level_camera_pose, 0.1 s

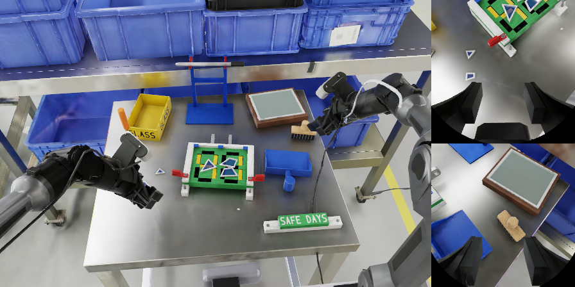R 253 618 631, -39 78 50, 72 -9 69, 49. L -161 639 443, 37 84 39, 71 2 -71, 55. Camera 736, -1 75 67, 100 2 0
R563655408461578550572491569049 L460660361537584539571502429055

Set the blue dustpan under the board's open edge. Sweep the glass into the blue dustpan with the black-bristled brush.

R566649417465571562582491556050 L460660361537584539571501429056
